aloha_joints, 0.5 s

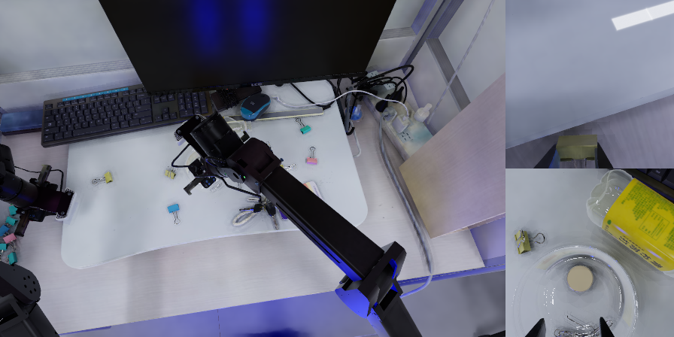R joints 38 136 137 -55 0 -1, 467 58 157, 44 35 -82, 62 -78 0, 34. L joints 20 145 134 -82 6 127, 452 464 26, -2 -11 -99, -96 27 -1, 24. Camera 151 -3 814, 40 -5 -92, -13 -99 0
[0.354, 2.529, 2.341, -1.431, 0.103, 2.215, 0.28, 0.665, 2.369, 2.391, -0.967, 0.009, -0.010, 0.39]

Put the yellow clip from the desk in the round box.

[0.362, 2.499, 2.372, -1.478, 0.116, 2.223, 0.20, 0.665, 2.359, 2.384, -0.975, 0.009, -0.010, 0.39]
